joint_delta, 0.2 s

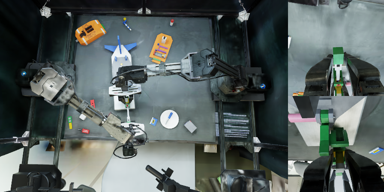R joints 3 45 -33 23 78 83, -118 74 70, -38 -2 -93, 10 -99 -2, 18. L joints -34 35 -16 8 80 47, -231 60 74, 19 3 -98, -12 99 1, 18. Camera -248 -16 963, 18 0 -98, 3 -100 0

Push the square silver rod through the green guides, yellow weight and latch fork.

R502499500501499501482 L500500500500500500482
